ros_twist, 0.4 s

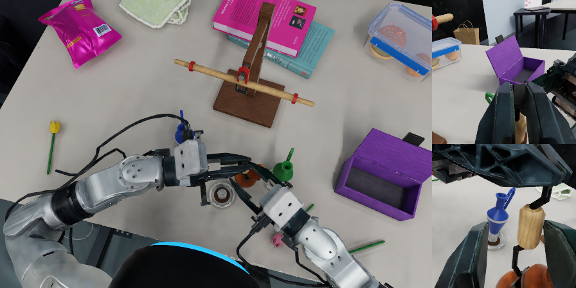R 247 -15 164, 50 86 -6, 86 -49 17, 35. L 254 -15 204, 36 -93 -1, -93 -36 -9, 7. Camera 88 -9 693, 36 9 -93, 25 -97 0

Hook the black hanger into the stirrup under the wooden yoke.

right_twist: {linear: {x: -0.014, y: -0.006, z: 0.005}, angular: {x: -0.07, y: 0.10, z: 0.65}}
right_gripper: {position: 0.036}
left_twist: {linear: {x: -0.024, y: -0.008, z: 0.003}, angular: {x: 0.11, y: -0.09, z: -0.68}}
left_gripper: {position: 0.000}
